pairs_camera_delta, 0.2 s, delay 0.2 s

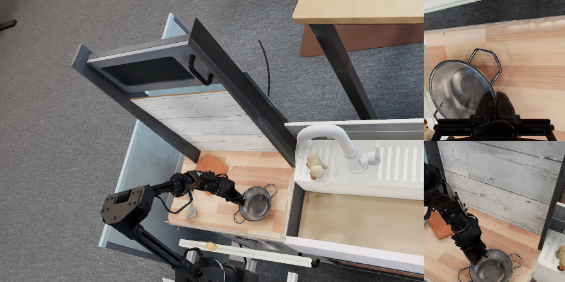R 80 162 1020, 76 41 51, -58 6 81, 5. Camera 913, -52 -41 -75

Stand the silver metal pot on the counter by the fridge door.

position x=+5 y=+4 z=+5 rotation rx=-0.2 ry=+0.1 rz=+0.1 grip=-5
